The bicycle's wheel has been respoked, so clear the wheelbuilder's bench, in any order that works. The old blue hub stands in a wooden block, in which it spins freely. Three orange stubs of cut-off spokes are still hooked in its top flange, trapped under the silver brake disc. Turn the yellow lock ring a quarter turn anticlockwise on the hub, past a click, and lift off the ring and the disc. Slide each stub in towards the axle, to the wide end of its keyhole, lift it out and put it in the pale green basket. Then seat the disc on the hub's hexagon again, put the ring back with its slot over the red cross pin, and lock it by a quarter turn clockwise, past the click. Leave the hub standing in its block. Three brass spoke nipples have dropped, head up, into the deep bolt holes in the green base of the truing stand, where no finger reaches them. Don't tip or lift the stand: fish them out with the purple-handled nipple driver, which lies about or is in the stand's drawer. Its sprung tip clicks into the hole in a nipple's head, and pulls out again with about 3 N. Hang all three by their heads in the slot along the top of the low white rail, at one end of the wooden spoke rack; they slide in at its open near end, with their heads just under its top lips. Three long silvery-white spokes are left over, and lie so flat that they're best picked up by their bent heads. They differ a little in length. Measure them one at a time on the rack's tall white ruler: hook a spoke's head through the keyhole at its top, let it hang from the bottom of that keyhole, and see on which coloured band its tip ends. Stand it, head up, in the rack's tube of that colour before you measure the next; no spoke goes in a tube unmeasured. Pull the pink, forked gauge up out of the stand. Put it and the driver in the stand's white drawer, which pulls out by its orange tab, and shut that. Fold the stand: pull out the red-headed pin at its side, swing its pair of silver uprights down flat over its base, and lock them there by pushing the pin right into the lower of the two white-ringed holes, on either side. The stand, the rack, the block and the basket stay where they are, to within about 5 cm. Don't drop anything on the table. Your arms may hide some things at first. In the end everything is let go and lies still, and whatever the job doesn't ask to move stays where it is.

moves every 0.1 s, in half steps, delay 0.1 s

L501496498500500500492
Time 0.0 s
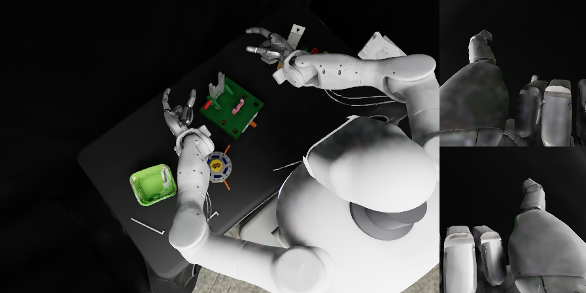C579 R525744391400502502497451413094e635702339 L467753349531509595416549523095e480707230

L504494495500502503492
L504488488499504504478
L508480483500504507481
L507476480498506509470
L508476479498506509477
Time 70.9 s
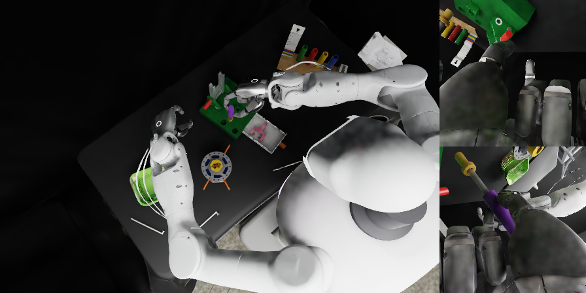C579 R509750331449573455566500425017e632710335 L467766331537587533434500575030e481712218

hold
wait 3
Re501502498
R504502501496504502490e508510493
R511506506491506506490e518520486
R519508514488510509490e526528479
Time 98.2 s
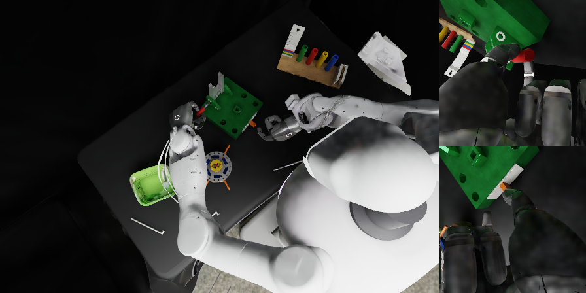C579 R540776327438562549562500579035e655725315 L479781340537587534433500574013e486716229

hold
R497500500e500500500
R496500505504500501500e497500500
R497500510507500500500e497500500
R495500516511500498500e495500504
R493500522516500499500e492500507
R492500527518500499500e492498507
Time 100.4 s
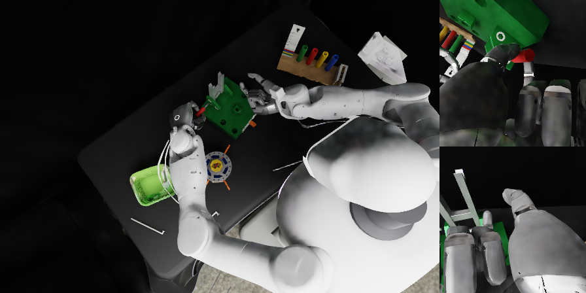C579 R521756363428483567555426540035e640720326 L479781340537587534433500574013e486716229

R459434514555484504500e474484518
R458434506556482502500e474484518
R457434498556480502500e474482518
R457436488557478500500e474480518
R459440482558478499500e474478518
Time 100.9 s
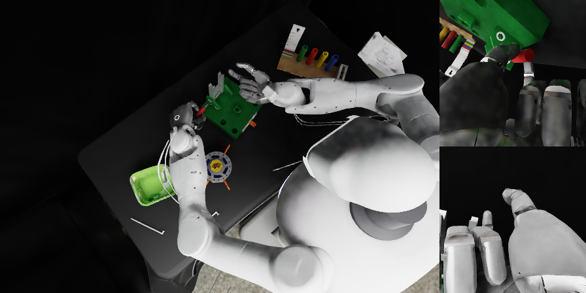C579 R510738365419453536552415506035e633715331 L479781340537587534433500574013e486716229

R461444476558476499500e475478516
R461452468557476498500e475476516
R464460465558476496500e474474515
R467466460559474494500e476474515
R470476460556474492500e478474513
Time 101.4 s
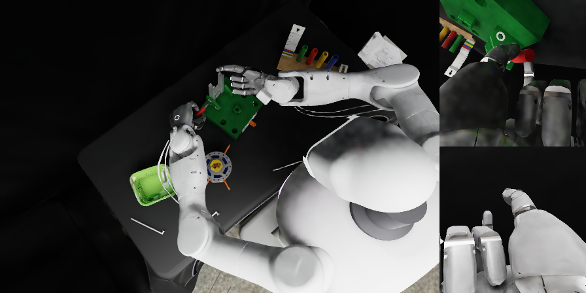C579 R499725356415451482552422467035e626708336 L479781340537587534433500574013e486716229

R472486461557474490500e478474513
R478496463558476489500e478472513
R482504467557476488500e479472512
R485510474555476486500e480472510
R488516479554478485500e480472510
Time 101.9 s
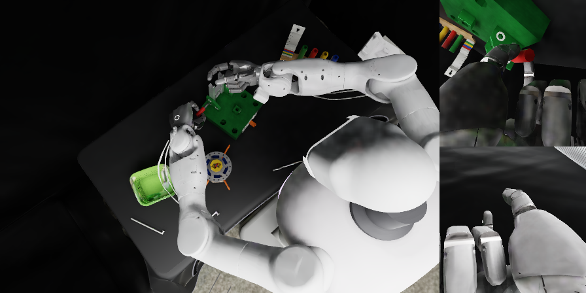C579 R494725347419478445555439443035e621702339 L479781340537587534433500574013e486716229

R492522484553478482500e481470508
R495526494553480482500e481472508
R499526502550482483500e482472507
R503528510548484483500e485472506
R505528516548484483500e486474505
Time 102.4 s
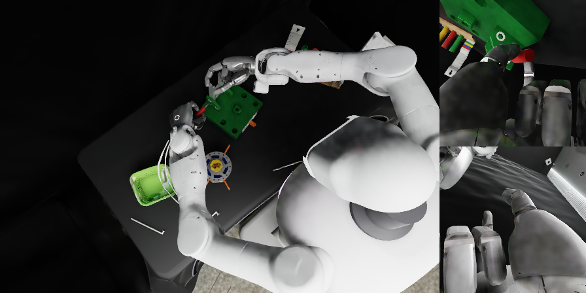C579 R493732346433527431559464428035e616693341 L479781340537587534433500574013e486716229

R506526522546486482500e486474505
R508524529543488482500e488474503
R510522533540490483500e488476503
R510518533538492483500e490478503
R511514536536492485500e490480503
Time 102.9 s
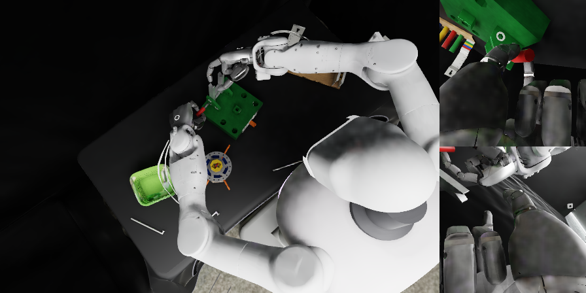C579 R496739353447561441563482424035e613687342 L479781340537587534433500574013e486716229

R510510537532492487500e492480501
R511508536530494487500e492482501
R510506533526496489500e494484501
R507502530523498490500e494488501
R506502525519498492500e494490501
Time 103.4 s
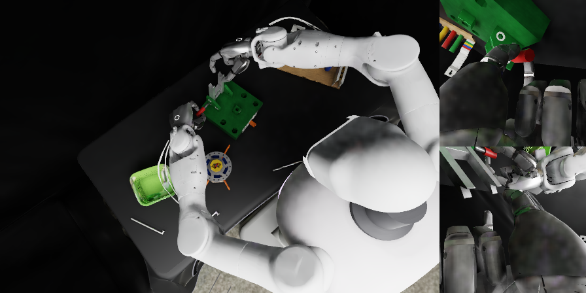C579 R499741362458581459566496425035e611683343 L479781340537587534433500574013e486716229

R507500520515498494500e496492499
R504500515511498496500e497494500
R501500508e496496499
Re498498499
hold
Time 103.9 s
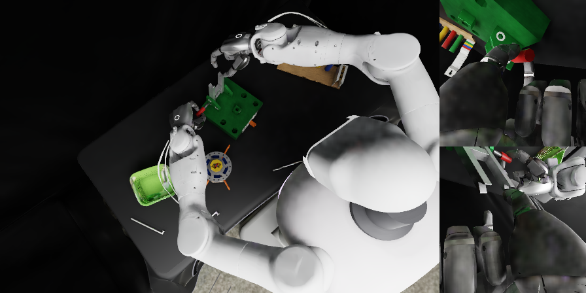C579 R500742366463587467567500425035e610682342 L479781340537587534433500574013e486716229

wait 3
R500520500e495512496
R503562500e490536493
R505572496500498500500e490542490
R504536495e496522495
R501506498
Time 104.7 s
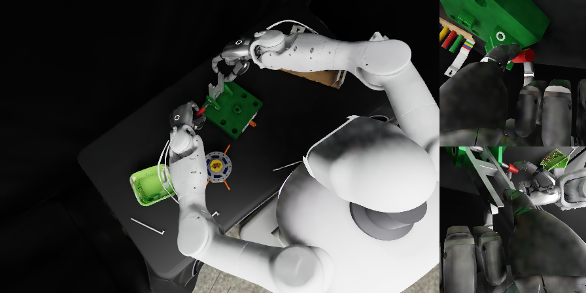C579 R501752366463586466567500426035e609687341 L479781340537587534433500574013e486716229

hold
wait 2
R504500498
R505500496
R512498494500500497500
R518498489498498496500
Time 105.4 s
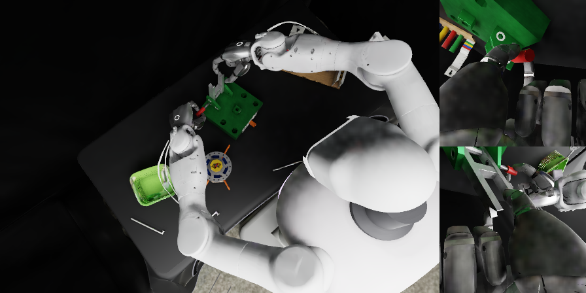C579 R502752365463586466567500426035e610687342 L479781340537587534433500574013e486716229

R520498487
R521500486497498498500
R522500487
R522500487497498498500
R521500488
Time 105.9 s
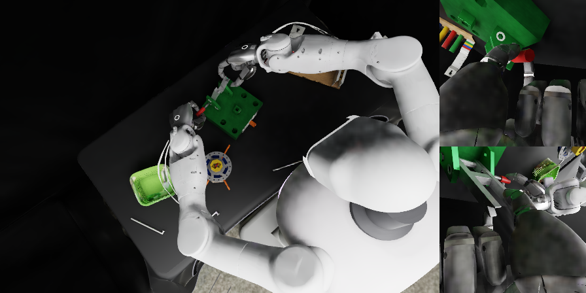C579 R507752361466587463569497428035e615685343 L479781340537587534433500574013e486716229

R521502486497498498500
R520504487495498496500
R521504486
R521506486498498496500
R521506488498498496500
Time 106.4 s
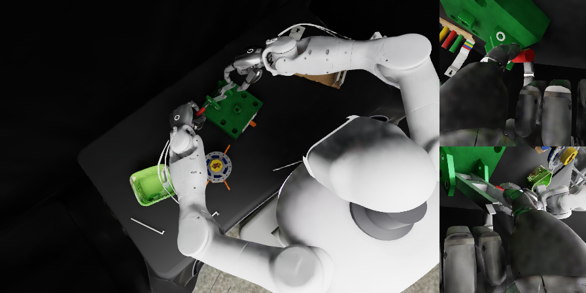C579 R512753357469586460570493429035e620685344 L479781340537587534433500574013e486716229

R521508488497498498500
R520510487497498498500
R521512486497498498500
R520512487498498496500
R520512487498496496500
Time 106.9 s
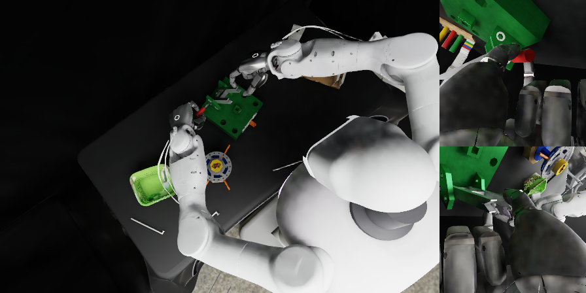C579 R518755353472586457571489431035e624684344 L479781340537587534433500574013e486716229

R520514487495496496500
R520514487
R520514487497498498500
R517516490498498496500
R516518489498498496500
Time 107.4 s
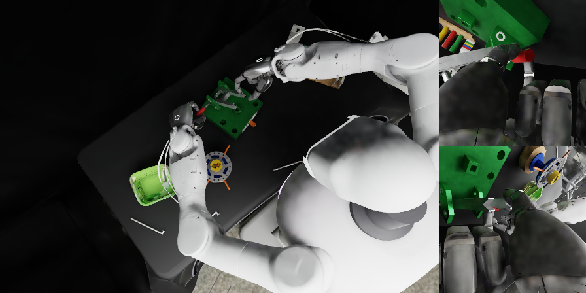C579 R523758350475585454573485433035e627685344 L479781340537587534433500574013e486716229

R517518488497498498500
R517518488495498496500
R514518491
R514520491497498498500
R514522491497496498500
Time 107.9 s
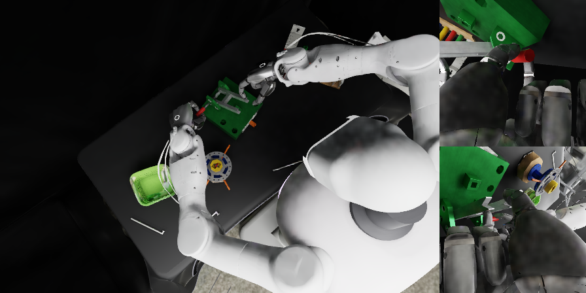C579 R527763347478584451573481435035e628686344 L479781340537587534433500574013e486716229

R514522491498496496500
R513522490498498496500
R512522491495498496500
R510522493
R509522492497498498500
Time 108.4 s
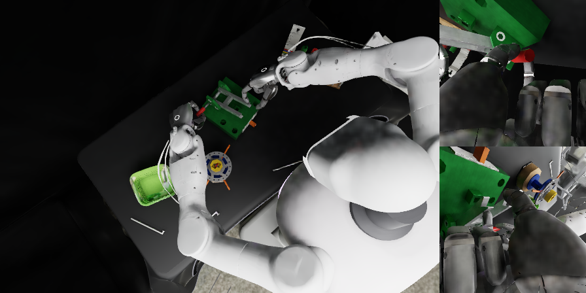C579 R530769345482583448574477437035e628689343 L479781340537587534433500574013e486716229

R508524493497496498500
R508524493498496496500
R508524493498498496500
R508526493497498498500
R506524495497496498500
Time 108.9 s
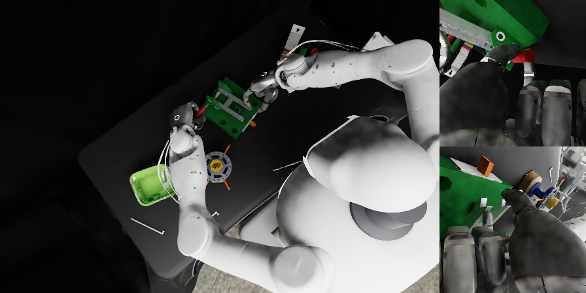C579 R532775343485583446575474439035e627691343 L479781340537587534433500574013e486716229

R505522496497498498500
R502520497497498498500
R502520497
R502494497497498498500
R502470497
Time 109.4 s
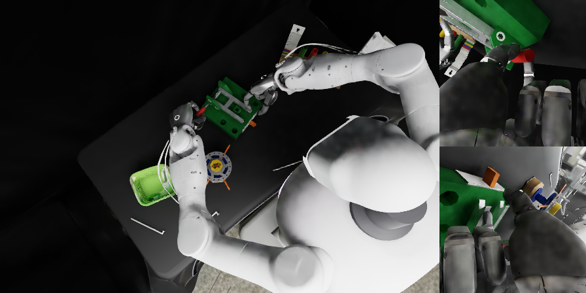C579 R533780343488581443576471442035e625693342 L479781340537587534433500574013e486716229

R499448502
R500436503
R500460503
R500490503
hold
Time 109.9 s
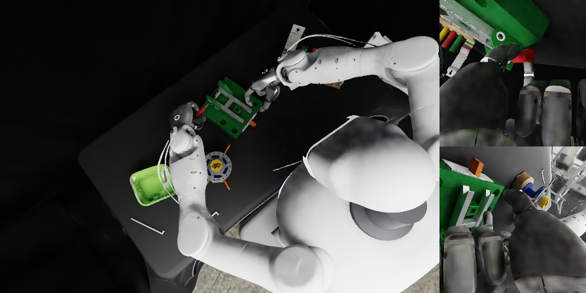C579 R533769342488581443576470442035e628688344 L479781340537587534433500574013e486716229

hold
L515518494e504508495
L546548479499498502490e514524485
L552552477e516526482
L525526486e509514492
L504504498
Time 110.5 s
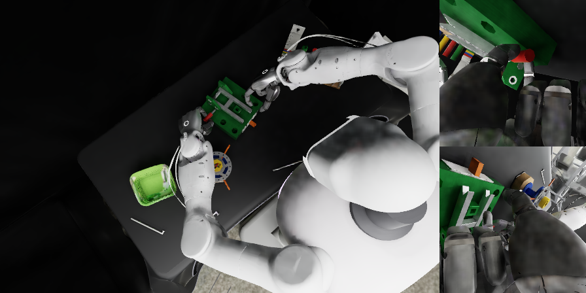C579 R533769342488581443576470442035e628688344 L487788337536587533433500574013e488720227

L500500500
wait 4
L500500503
L502500504500498500490
L504498505
L504498505
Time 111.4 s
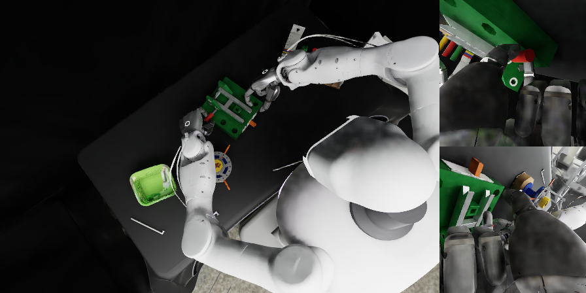C579 R533769342488581443576470442035e628688344 L487788337536587534432500573013e488720227

L502498504
L504500505
L504500505
L504498505
L504498505
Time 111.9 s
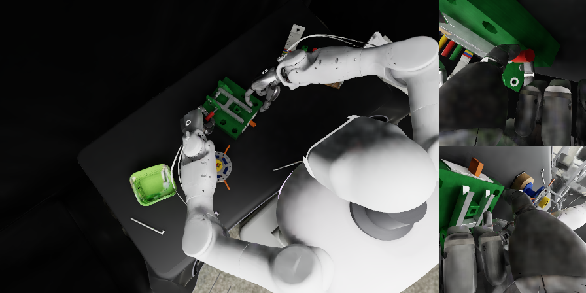C579 R533769342488581443576470442035e628688344 L488788338536587534432500573013e488720227

L505500506
L505500506
L506500505
L508500506
L508500506
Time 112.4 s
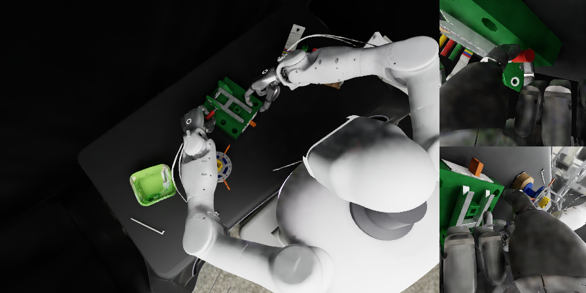C579 R533769342488581443576470442035e628688344 L488788339535587534431499573013e489720228

L505500504
L506500505
L508500506
L506500505
L506500505
